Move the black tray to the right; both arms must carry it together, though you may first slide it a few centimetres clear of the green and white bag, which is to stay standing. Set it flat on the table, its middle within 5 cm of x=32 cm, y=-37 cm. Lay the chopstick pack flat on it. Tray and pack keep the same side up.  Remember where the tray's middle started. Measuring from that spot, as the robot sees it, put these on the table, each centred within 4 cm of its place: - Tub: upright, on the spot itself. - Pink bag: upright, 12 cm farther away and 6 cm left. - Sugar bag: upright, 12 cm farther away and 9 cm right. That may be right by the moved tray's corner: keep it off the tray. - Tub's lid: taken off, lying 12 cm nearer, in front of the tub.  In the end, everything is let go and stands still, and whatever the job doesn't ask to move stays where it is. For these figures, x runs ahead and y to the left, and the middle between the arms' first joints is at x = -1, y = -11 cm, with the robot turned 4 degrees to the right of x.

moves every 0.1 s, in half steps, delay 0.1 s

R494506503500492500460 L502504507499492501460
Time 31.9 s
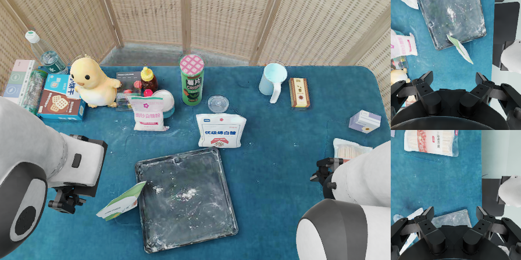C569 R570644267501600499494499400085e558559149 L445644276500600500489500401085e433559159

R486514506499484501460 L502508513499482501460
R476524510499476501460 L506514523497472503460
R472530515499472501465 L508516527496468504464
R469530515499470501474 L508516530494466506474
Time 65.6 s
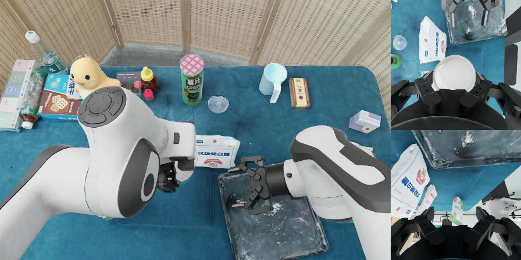C569 R529681279420560494507501400085e563554203 L495660283524597500500499400079e445553182

L508528474500496500490
L507552484499494499490
L509572473500494500490
L510540481
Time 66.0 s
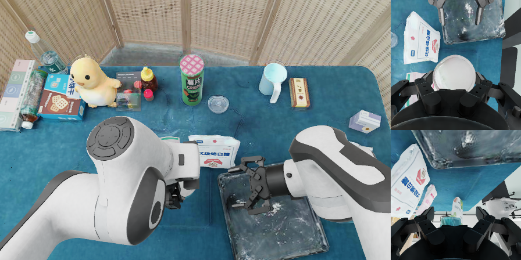C569 R529681279420560494507501400085e563554203 L496670277523597500504499400079e446553180

R490514499 L506536494501496499490
R479528499 L503550503
R473538499 L500578497
R467546499 L503572497501498499490
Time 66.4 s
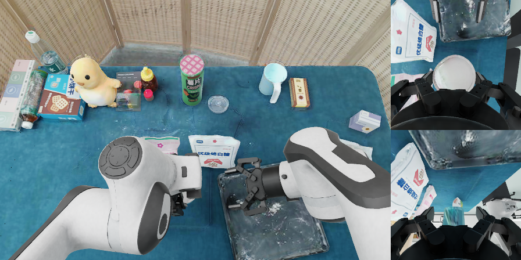C569 R525685278421561494508500400085e562555207 L496681276523597501506499400079e446553187

R463552501 L504558501
R456560499 L504558499
R473538502 L503538500
R472530503 L503532503
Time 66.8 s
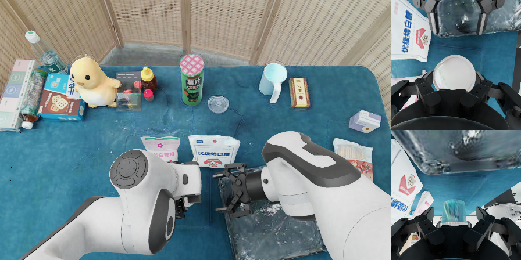C569 R517696277421561494508500400085e558558215 L497693275524597501507500400079e448553200

R462534502 L503532503
R453546497 L503542500
R450548500 L501534501
R458532504 L503518506
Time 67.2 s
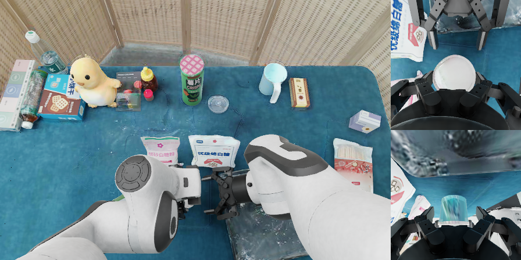C569 R509703277421561494508500400085e554561222 L496699275524597501507500400079e449554208

R463528501 L503510503
R467526499 L501512501
R475522503 L501508501
R479520502 L504506501
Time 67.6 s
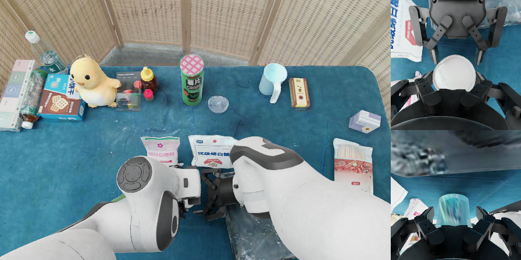C569 R502708277421560494507500400085e551564226 L496701276524597501507500400079e449554211

R480518500 L503506500
R487510502 L501504501
R490508502 L501504501
R492508500
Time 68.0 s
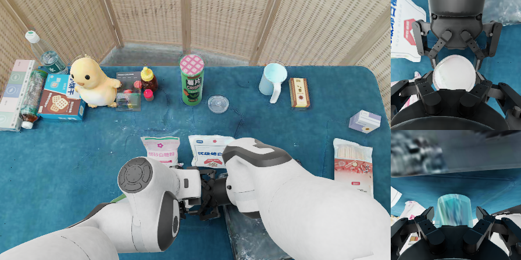C569 R499710276421560494507500400085e549566228 L497702276524597501507500400079e449555212

R489510500 L501504501
R487512502
R489512503 L501504501
R492508503
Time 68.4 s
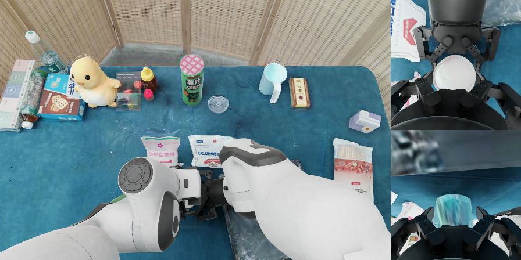C569 R496712276421560494507500400085e548567229 L497703276524597501507500400079e449555213

R497504503501500501460
R497500503501498501460
R497500500500498503460
R497500500499500501460
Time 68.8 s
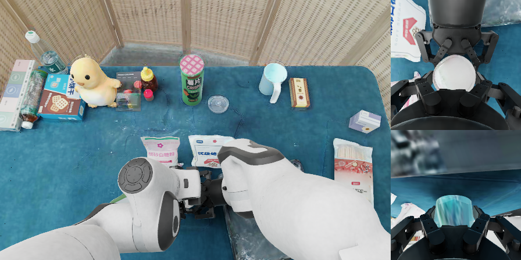C569 R496713276421560495508501400062e548567230 L497703276524597502507500400079e449555213

R497500500499500501460
R496502496500498500460
R496502496500498500460
R497502497500498500460
